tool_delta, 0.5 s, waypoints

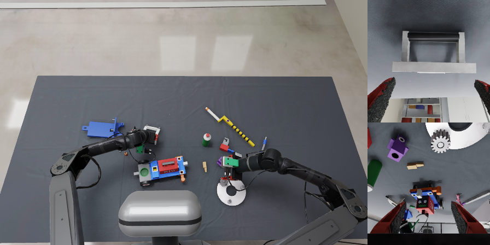R 197 1047 299, -62 78 9, -9 4 -99, 74. L -159 1133 506, 11 86 50, -98 0 21, 96. Camera 1208, 2 89 45, 100 -2 0

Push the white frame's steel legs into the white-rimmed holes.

R500500500500500500501 L502496546500500500501
